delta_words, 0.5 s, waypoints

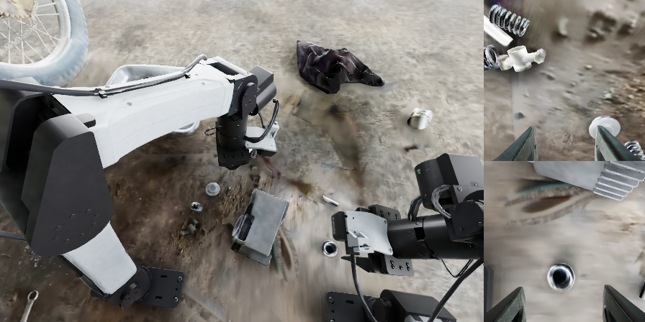R 176 452 51, -50 87 5, 8 -2 100, 54. L -51 484 254, -10 100 1, 12 2 -99, 42. Camera 562, -5 89 45, 100 5 0

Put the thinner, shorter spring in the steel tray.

R right 0 open 1 L right 64 down 5 away 57 cw 24 tipright 6 close 1
